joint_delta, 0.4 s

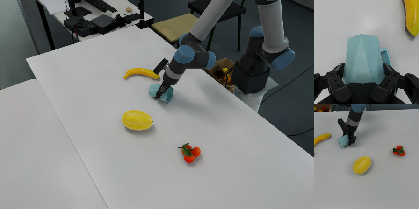R joints -186 -64 119 -159 -107 47, 571 4 37, 21 -32 -92, -82 -57 1, 74. Camera 1035 926 955, -31 -65 -70, -90 43 0

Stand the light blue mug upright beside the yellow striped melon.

R498468492538507497460
